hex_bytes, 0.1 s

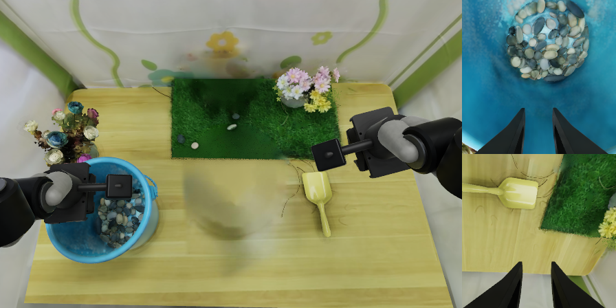R 228 489 170, 0 99 15, -25 -14 96, 26. L -295 554 93, -7 100 0, 10 1 -99, 25. Camera 731, -1 95 33, 100 2 0

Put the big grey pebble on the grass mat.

800800800800800800B557D083089E81B80C820B71
